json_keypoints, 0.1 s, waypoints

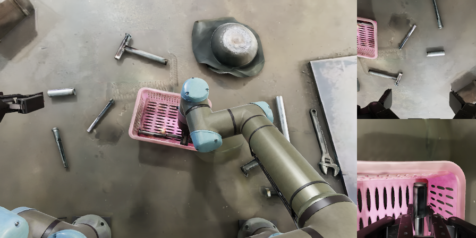R 359 -34 29, -27 6 -96, -95 18 27, 22. L 381 356 420, 49 0 -87, 0 100 0, 88. Camera 196 -7 973, 24 0 -97, 2 -100 0
{"right": {"points": [390.9, -40.9, 144.7, 378.8, -37.9, 23.5, 339.2, -30.3, 34.9]}, "left": {"points": [322.0, 355.2, 524.6, 380.8, 409.5, 420.3, 380.9, 301.9, 419.8]}}

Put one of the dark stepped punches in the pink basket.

{"right": {"points": [389.6, -40.5, 143.2, 369.2, -36.3, 24.4, 346.7, -32.1, 30.8]}}
